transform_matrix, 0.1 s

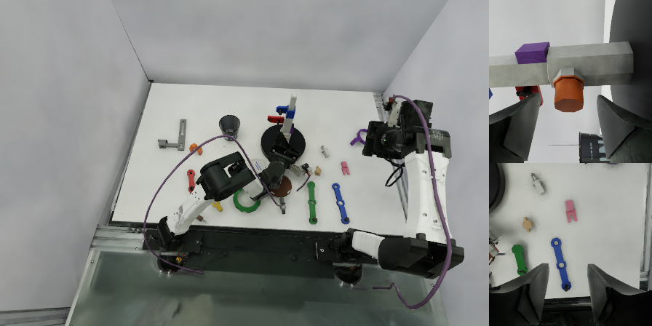R 268 -341 252, 56 -5 -83, -7 -100 1, 45. L 395 -65 98, 94 -33 1, 4 8 -100, 64. Camera -159 42 930, 47 3 -88, 6 -100 0
right matrix: 0.824 -0.069 0.562 0.268 -0.052 -0.998 -0.045 -0.341 0.564 0.008 -0.826 0.252; gripper: 0.045
left matrix: -0.331 0.036 0.943 0.395 -0.939 0.080 -0.333 -0.065 -0.088 -0.996 0.007 0.098; gripper: 0.064

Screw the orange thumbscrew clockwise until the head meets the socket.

right matrix: 0.825 -0.068 0.562 0.268 -0.052 -0.998 -0.044 -0.341 0.563 0.007 -0.826 0.252; gripper: 0.046
left matrix: -0.328 -0.126 0.936 0.393 -0.877 -0.327 -0.351 -0.067 0.351 -0.936 -0.003 0.095
